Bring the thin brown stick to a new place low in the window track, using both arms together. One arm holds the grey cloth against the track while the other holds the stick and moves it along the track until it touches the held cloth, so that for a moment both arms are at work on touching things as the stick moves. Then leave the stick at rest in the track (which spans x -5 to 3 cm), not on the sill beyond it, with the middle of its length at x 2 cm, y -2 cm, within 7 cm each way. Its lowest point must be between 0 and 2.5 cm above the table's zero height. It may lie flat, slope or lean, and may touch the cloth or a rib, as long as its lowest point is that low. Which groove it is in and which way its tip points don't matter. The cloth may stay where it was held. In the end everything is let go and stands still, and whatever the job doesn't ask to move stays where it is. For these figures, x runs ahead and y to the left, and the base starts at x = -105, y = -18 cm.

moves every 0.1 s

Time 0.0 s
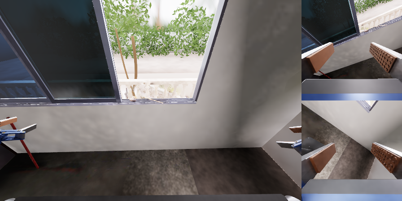C535 R624584310501582557581466547076 L364582330504540592593531482076 E500536

L499499500
L499497501501500501500
L497493502502501503500
L495488503503501504500
L494483504504501505500
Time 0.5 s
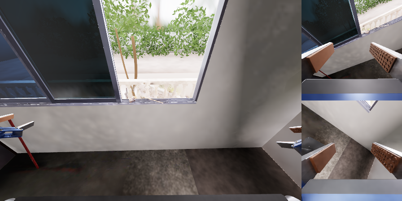C535 R624584310501583556581466547076 L362577331502536593591537483076 E500536

L493479506505501506500
L493476507506502507500
L495471507507503508500
L496467508508503508500
L499463509509504509500
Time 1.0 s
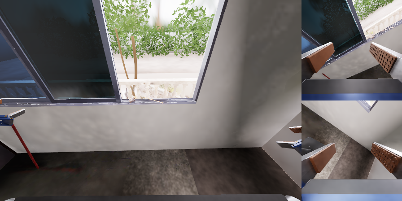C535 R624584310501582557581466547076 L359561336502523597585552486076 E500536

L502460509509505509500
L505458510509505508500
L510456510510507508500
L515454510510508508500
L519453511510508507500
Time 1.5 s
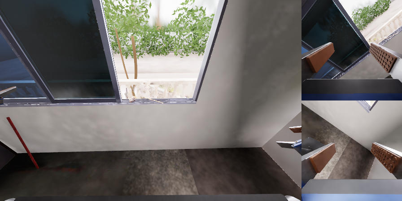C535 R624584310501582556581466547076 L364536341511504599574566489076 E500536

L525454511509509505500
L529454511509510504500
L532458511508511503500
L535457511507512501500
L538459513506512499500
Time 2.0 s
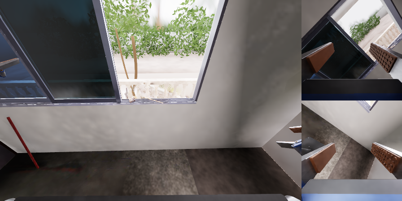C535 R624584310501582557581466547076 L380510348530488595570571487076 E500536

L539463515505512497500
L541469517503513496500
L540476521500512495500
L541482524498511493500
L541486526497510491500
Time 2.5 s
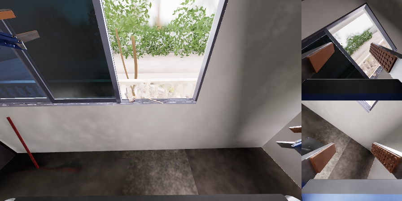C535 R624584310501582557581466547076 L401493358547480586574562474076 E500536

L539493530495509490500
L538501534492508490500
L539511538489507489500
L541519540488506490500
L540530541486504490500
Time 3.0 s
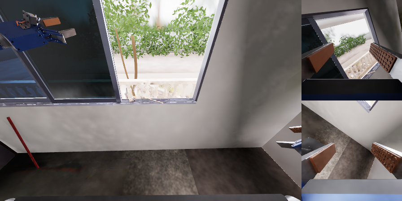C535 R624584310501582557581466547076 L421497378553483583581539456076 E500536

L538541542484502490500
L539553540482501492500
L540563537480500493500
L540571532479499494500
L540580525479498496500
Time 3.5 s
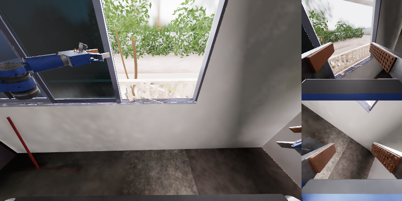C535 R624584310501582557581466547076 L441529399550506586586509449076 E500536

L539587517478498498500
L538593509477497499500
L535594499478497501500
L535597488478498503500
L531595480478497504500
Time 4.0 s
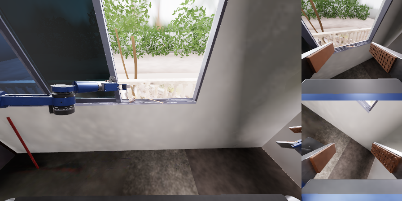C535 R624584310501582557581466547076 L457574401545538581589490455076 E500536

L530593470479498504500
L526588463480499505500
L522583458481499507500
L519575454482499507500
L516568451483500507500
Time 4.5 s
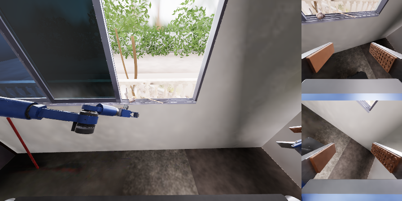C535 R624584310501582557581466547076 L470624378534572560593486465076 E500536

L514562448484501507500
L511553449486501507500
L509545452488501507500
L506537456489502506500
L504531461490502505500
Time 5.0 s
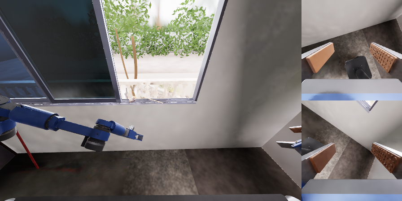C535 R624584310501582557581466547076 L475650353524588540594490467076 E500536

L503524468492501504500
L502518474495501504500
L501512482496501503500
L501507490
L500502498
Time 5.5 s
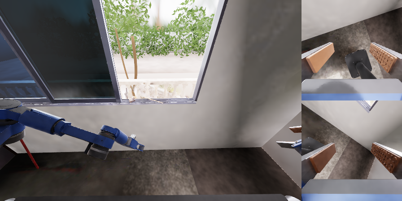C535 R624584310501582557581466547076 L475657342520592533594492466076 E500536

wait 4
R501499501
R503497503500500499500
R506495506501500497500
R509492510501499496500
R510489513500498495500
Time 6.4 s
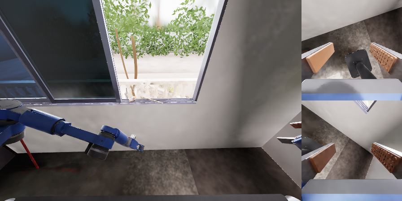C535 R627581314504581558579462547076 L475657342520592533594492466076 E500536

R511489516500498493500
R511488519500497492500
R508488523500496492500
R505488527499494492500
R500490530499493493500
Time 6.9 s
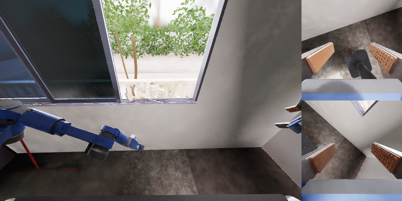C535 R631574327510580560569452553076 L475657342520592533594492466076 E500536

R494495533498492493500
R488501536497491494500
R482509538496490495500
R476517539494489496500
R470527537493488498500
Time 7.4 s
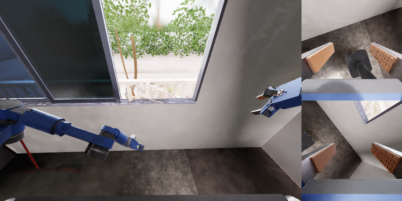C535 R620577349505582557554450568076 L475657342520592533594492466076 E500536

R463537536493487500500
R461546532493489502500
R458554525492490504500
R455560518491490506500
R454566512490491507500
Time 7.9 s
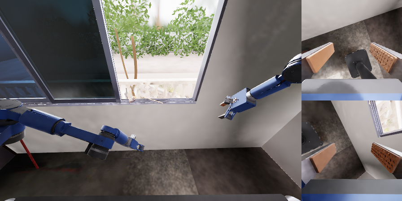C535 R597604364487588545542463583076 L475657342520592533594492466076 E500536

R455568506491493508500
R457570498491495509500
R459568491491497510500
R462565487491498510500
R466560483492499509500
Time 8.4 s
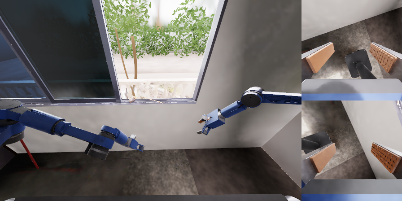C535 R576636364469590532540482590076 L475657342520592533594492466076 E500536

R469554481493500509500
R472548480494501508500
R479539482495501506500
R484531484495501505500
R489522488496501504500
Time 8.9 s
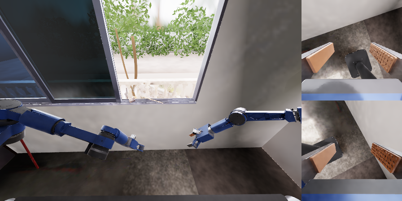C535 R562660354456587523543498590076 L475657342520592533594492466076 E500536

R493512493
R498505497
hold
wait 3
B505501501
B510502501
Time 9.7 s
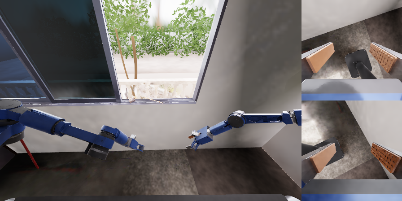C535 R561662353455587522543500590076 L475657342520592533594492466076 E500536

B514503501
B518504500
B518505500
B519505501
B519505501
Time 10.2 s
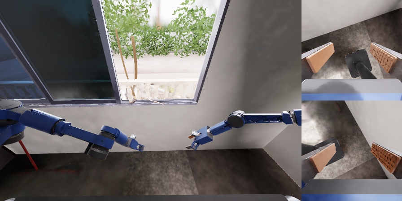C535 R561662353455587522543500590076 L475657342520592533594492466076 E500536

B519505501
B519505500
B519505500
B519505501
B519505501
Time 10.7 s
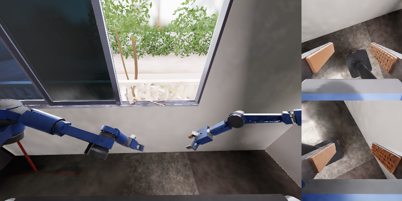C535 R561662353455587522543500590076 L475657342520592533594492466076 E500536

B519505501
B519505501
B519505500
B519505500
B518505501
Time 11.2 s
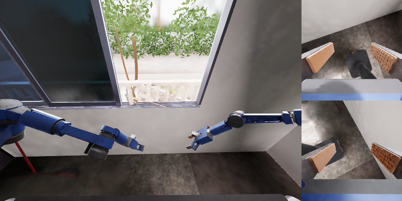C535 R561662353455587522543500590076 L475657342520592533594492466076 E500536

B518505501
B518505501
B519505501
B519505501
B519505500
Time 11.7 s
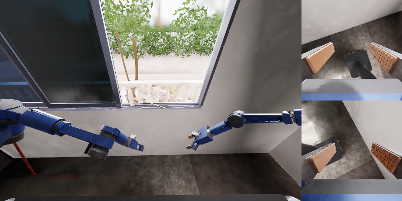C535 R561662353455587522543500590076 L475657342520592533594492466076 E500536

B519505500
B519505501
B519505501
B519505501
B519505500
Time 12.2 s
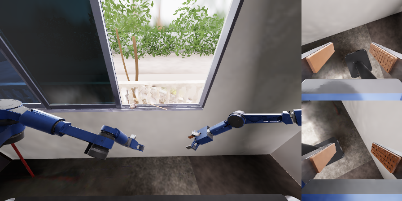C535 R561662353455587522543500590076 L475657342520592533594492466076 E500536

B519505501
B519505501
B519505500
B519505501
B519504501
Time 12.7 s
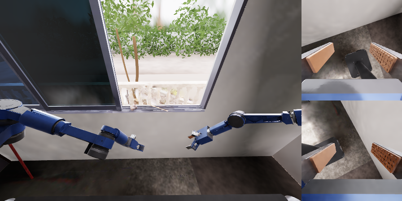C535 R561662353455587522543500590076 L475657342520592533594492466076 E500536

B519504501
B518505501
B518505500
B518505500
B519505501
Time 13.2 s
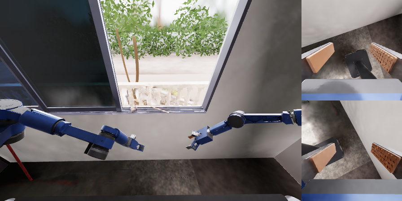C535 R561662353455587522543500590076 L475657342520592533594492466076 E500536

B519505501
B519505501
B519505500
B519505501
B519505501
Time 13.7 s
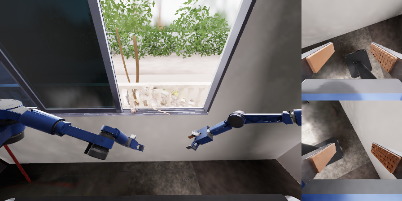C535 R561662353455587522543500590076 L475657342520592533594492466076 E500536

B519505501
B519505500
B519505500
B519505501
B519505501
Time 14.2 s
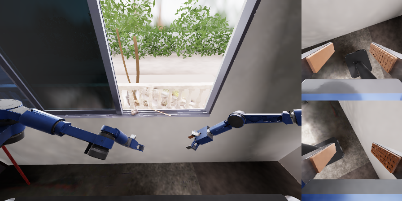C535 R561662353455587522543500590076 L475657342520592533594492466076 E500536

B519505501
B519505501
B519505500
B519505500
B519505501
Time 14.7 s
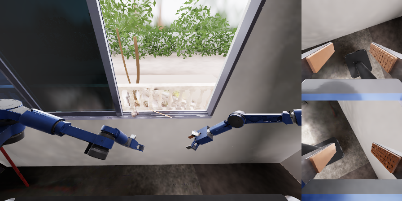C535 R561662353455587522543500590076 L475657342520592533594492466076 E500536

B519505501
B519505501
B518505501
B518505500
B518505500
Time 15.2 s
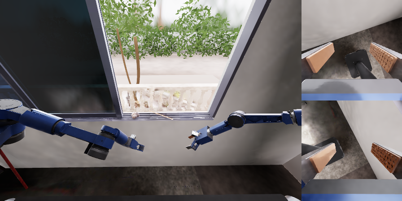C535 R561662353455587522543500590076 L475657342520592533594492466076 E500536

B519505501
B519505501
B519505501
B519505501
B519505501
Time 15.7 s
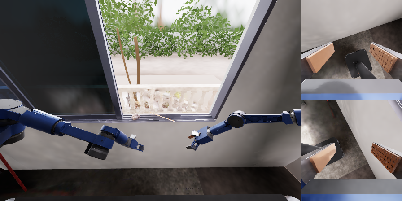C535 R561662353455587522543500590076 L475657342520592533594492466076 E500536

B519505500
B519505500
B519504501
B519504501
B519505501
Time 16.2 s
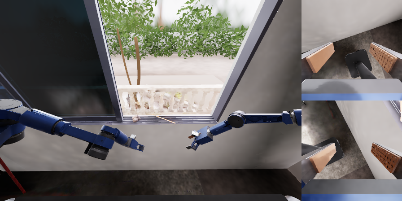C535 R561662353455587522543500590076 L475657342520592533594492466076 E500536

B519505501
B519505501
B519505500
B519505500
B519505500
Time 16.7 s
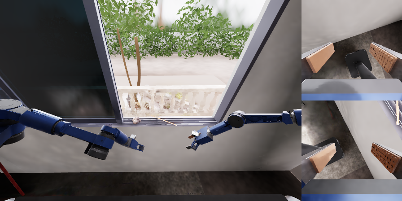C535 R561662353455587522543500590076 L475657342520592533594492466076 E500536

B519505501
B519505501
B518505501
B518505501
B518505501
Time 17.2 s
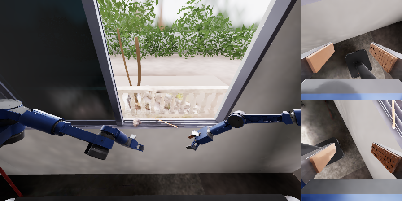C535 R561662353455587522543500590076 L475657342520592533594492466076 E500536

B519505501
B519505500
B519505500
B519505501
B519505501
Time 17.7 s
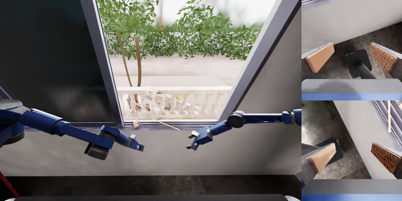C535 R561662353455587522543500590076 L475657342520592533594492466076 E500536

B519505500
B519505501
B519505501
B519505501
B519505501
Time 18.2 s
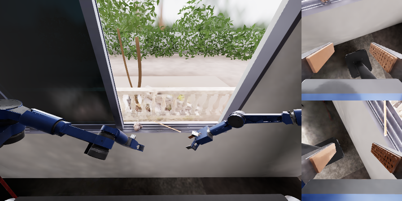C535 R561662353455587522543500590076 L475657342520592533594492466076 E500536

B519505500
B519505500
B519505501
B519505501
B519505501
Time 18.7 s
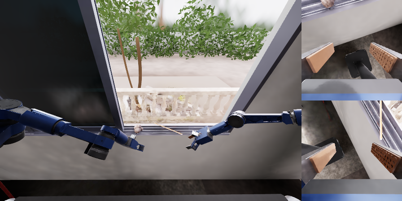C535 R561662353455587522543500590076 L475657342520592533594492466076 E500536

B519505501
B519505500
B519505500
B518504501
B518504501
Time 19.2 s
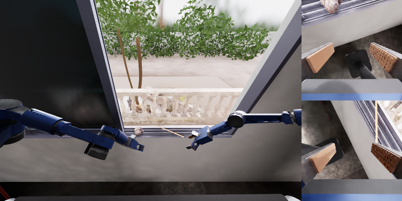C535 R561662353455587522543500590076 L475657342520592533594492466076 E500536

B518505501
B519505501
B519505501
B519505500
B519505500
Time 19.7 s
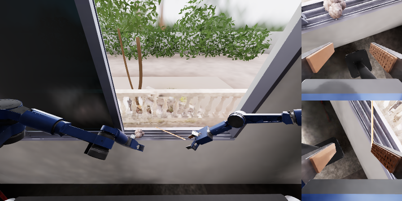C535 R561662353455587522543500590076 L475657342520592533594492466076 E500536

B519505501
B519505501
B519505501
B519505500
B519505500
